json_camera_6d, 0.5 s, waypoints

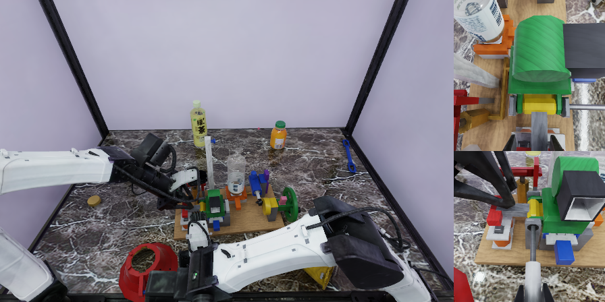R -62 234 608, -9 -20 98, 99 -9 7, 14. L -109 148 678, 61 52 60, 14 67 -73, 29. Camera 653, -1 -76 -65
{"right": {"position": [-0.062, 0.234, 0.608], "rotation": [-0.073, -0.976, -0.207, 0.994, -0.089, 0.070], "gripper": 0.014}, "left": {"position": [-0.109, 0.148, 0.678], "rotation": [0.780, -0.530, -0.333, 0.143, 0.669, -0.730], "gripper": 0.029}}

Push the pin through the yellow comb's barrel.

{"right": {"position": [-0.062, 0.234, 0.608], "rotation": [-0.072, -0.975, -0.209, 0.994, -0.089, 0.070], "gripper": 0.000}, "left": {"position": [-0.116, 0.149, 0.671], "rotation": [0.786, -0.527, -0.323, 0.126, 0.648, -0.751], "gripper": 0.030}}
